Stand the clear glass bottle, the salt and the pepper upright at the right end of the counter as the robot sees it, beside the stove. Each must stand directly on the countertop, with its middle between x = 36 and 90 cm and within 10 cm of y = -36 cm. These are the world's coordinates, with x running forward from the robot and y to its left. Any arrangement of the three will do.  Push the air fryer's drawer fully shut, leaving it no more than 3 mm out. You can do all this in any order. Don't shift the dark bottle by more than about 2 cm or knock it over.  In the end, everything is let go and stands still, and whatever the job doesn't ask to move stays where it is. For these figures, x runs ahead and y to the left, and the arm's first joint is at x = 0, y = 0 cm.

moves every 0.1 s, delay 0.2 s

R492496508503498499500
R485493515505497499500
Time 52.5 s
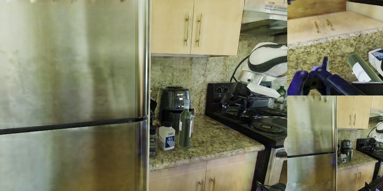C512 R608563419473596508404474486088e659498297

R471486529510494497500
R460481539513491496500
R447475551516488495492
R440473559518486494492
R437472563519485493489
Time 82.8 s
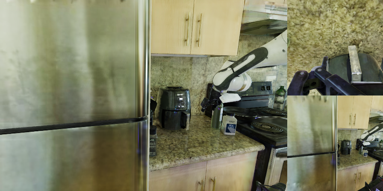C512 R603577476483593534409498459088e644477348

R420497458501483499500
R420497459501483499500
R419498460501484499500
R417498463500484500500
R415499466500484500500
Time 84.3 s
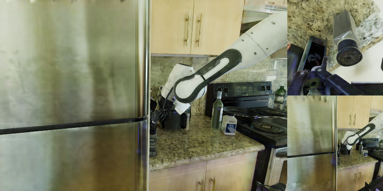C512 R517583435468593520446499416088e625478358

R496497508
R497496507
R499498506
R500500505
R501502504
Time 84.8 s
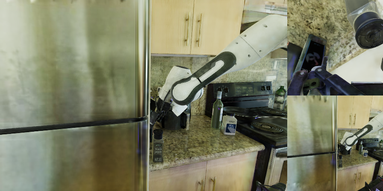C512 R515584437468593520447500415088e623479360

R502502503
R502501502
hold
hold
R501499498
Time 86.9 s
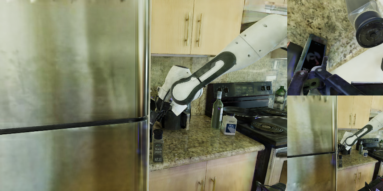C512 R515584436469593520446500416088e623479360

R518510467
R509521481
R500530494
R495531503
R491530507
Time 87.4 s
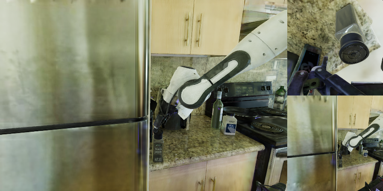C512 R520585426470593520446501416088e628477354

R491523507
R493515506
R494508506501500502484
R495504505501500502484
R496503505501500502479
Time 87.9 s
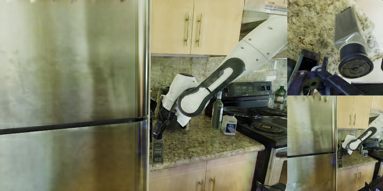C512 R519593426470593520446501416087e624478357

R496503505501500502489
R498504504501500502484
R499504503500500501492
R501503502500500501460
R501502500500500500460
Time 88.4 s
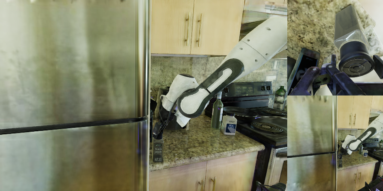C512 R518593427469593520446500416060e624478358

R501501500500500500460
R502502499500500500460
R502498499500500500460
R502494499500500500460
R502484499
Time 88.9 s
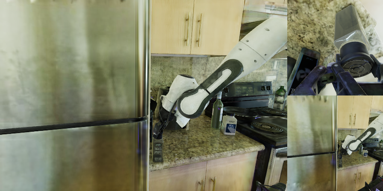C512 R518593428468593521446500416050e623478358

R502473499
R502467499
R502464497
R503472496
R503481495
R503489495
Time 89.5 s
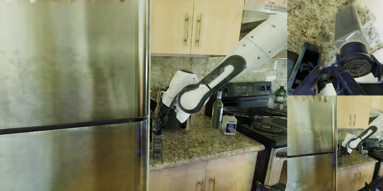C512 R518587429468592522446501416050e625478356

R503493495
R502494495
R501493496
R500494497
R500496497
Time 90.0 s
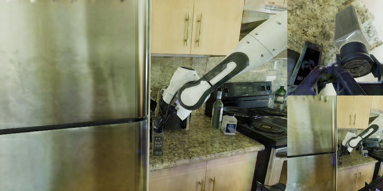C512 R519585428468592521446501416050e627477355

R500499498
hold
hold
hold
hold
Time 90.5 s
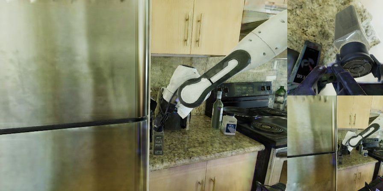C512 R519583427468593521446500416050e628477354

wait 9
R510500505500502500490
R522500509500504500490
R543499515500508500490
R560497520501511500490
R580493525501514501490
R593491527502515501490
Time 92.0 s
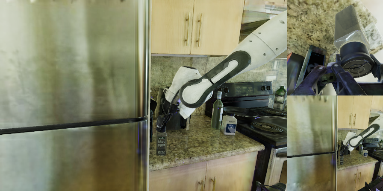C512 R525585430470593521442500418050e630477353

R601491528502517501490
R604491527502517501490
R604492526502517501490
R604493526502517500490
R603493526502517500490
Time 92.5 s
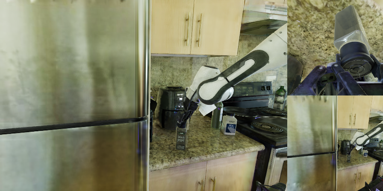C512 R557584443474593526427499431050e642477344

R602493526501517499490
R602493526501517498490
R602494527501517498490
R601494528501517498490
R601495528501517497490
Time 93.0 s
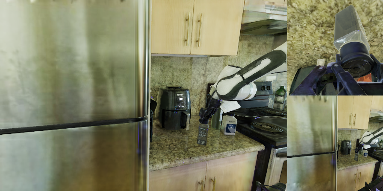C512 R594583455479593531414498450050e649478335

R601495529501517497490
R600494531501517497490
R600493534500517497490
R601495537500517496490
R602498539499517496490
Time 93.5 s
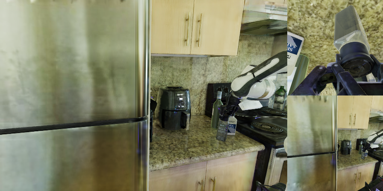C512 R630583465486592536405497470050e651479334

R602502540498517496490
R586511536498514496490
R570520532498512496490
R546525525499508497490
R529526520500505497490
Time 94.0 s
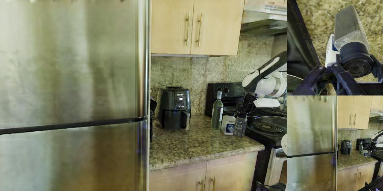C512 R664583475494592538400497490050e650478344

R516521515500502497490
R509516512
R506510511
R505506510
R505504509
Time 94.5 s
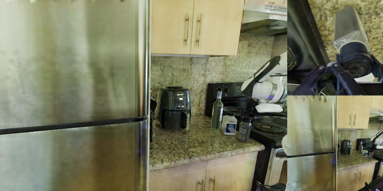C512 R673592478497593536400499496050e648477356

R505502509
R503502507
R501502505
R499502504501501498538
R498502503501501499538
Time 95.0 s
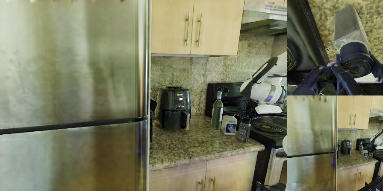C512 R673594479497593537400499495050e648477358

R499502503500501499538
R499501503501501499530
R500493500501501499521
R501486497501501499511
R501471491
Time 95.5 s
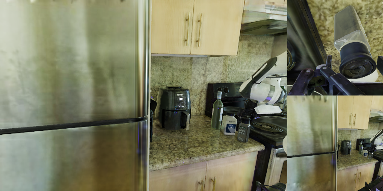C512 R672594479497593537400499495082e648477357

R501457485
R501447479
R502441475
R503447476
R503456478
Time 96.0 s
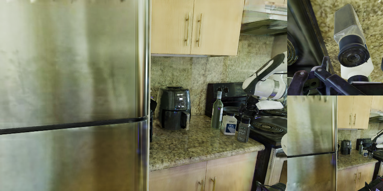C512 R672585477498593537400500494088e649477350

R503472484
R503485489499503498500
R503493492499503498500
R504498494498503497500
R504498494499503497500
